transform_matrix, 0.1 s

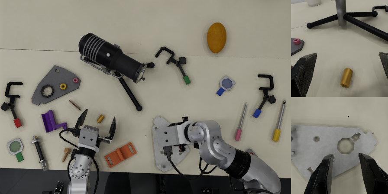R 228 -58 59, 3 45 -89, 98 18 12, 31. L 281 157 49, 95 -21 -24, -24 -97 -9, 82. Camera 144 13 840, 25 1 -97, 3 -100 0
right matrix: -0.217 0.976 0.027 0.228 0.876 0.182 0.446 -0.058 0.430 0.121 -0.895 0.059; gripper: 0.031
left matrix: 0.209 -0.241 0.948 0.281 -0.145 -0.966 -0.214 0.157 0.967 -0.093 -0.237 0.049; gripper: 0.082

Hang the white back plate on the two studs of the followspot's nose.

right matrix: -0.358 0.932 -0.047 0.202 0.868 0.351 0.351 -0.058 0.344 0.085 -0.935 0.055; gripper: 0.030
